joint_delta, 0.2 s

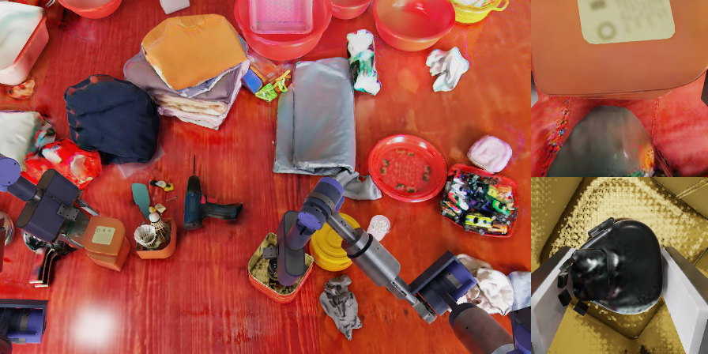R joints 133 -86 -120 -89 38 113 -32, 353 -55 87, -1 21 -98, 100 -2 -2, 41. L joints 59 68 -95 -90 -51 121 80, 455 450 126, -12 -40 -91, -96 29 0, 89. Camera -20 -24 1284, 47 0 -88, -3 -100 -1

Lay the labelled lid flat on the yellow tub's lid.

R493502493508495485494496 L500500500500500500500496
